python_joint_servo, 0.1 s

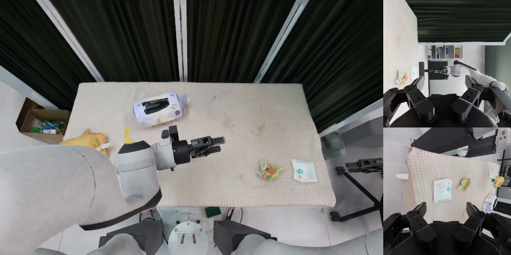R joints -36 31 -28 -107 33 90 59, 306 -604 121, 3 71 -70, 4 70 71, 82. L joints -21 0 -1 -159 -121 101 27, 355 -102 243, 20 -98 0, 0 0 100, 85. Camera 170 -2 831, 39 -1 -92, 1 -100 1
right.servo_j([-0.630, 0.549, -0.483, -1.874, 0.577, 1.579, 1.025])
right.gripper.move(0.082)
left.servo_j([-0.358, 0.004, -0.013, -2.772, -2.117, 1.767, 0.475])
left.gripper.move(0.085)

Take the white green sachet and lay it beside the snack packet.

right.servo_j([-0.629, 0.550, -0.483, -1.869, 0.579, 1.579, 1.029])
right.gripper.move(0.085)
